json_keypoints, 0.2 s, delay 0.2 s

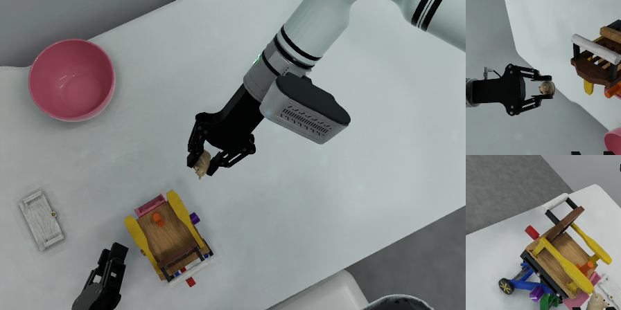R 340 -9 210, -18 71 -68, 62 62 48, 24. L 271 147 265, 70 -62 -36, 10 59 -80, 23. Camera 171 35 949, 21 -11 -97, -47 -88 0
{"right": {"points": [361.0, -94.2, 291.8, 326.0, -22.7, 199.4, 353.4, 4.6, 220.6]}, "left": {"points": [187.3, 221.0, 308.3, 273.5, 159.8, 247.7, 269.0, 134.3, 282.3]}}

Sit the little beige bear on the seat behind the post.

{"right": {"points": [361.1, -94.4, 291.6, 333.5, -15.5, 205.0, 345.9, -3.1, 214.7]}, "left": {"points": [198.3, 219.0, 307.3, 285.1, 158.4, 246.8, 271.6, 127.5, 273.7]}}
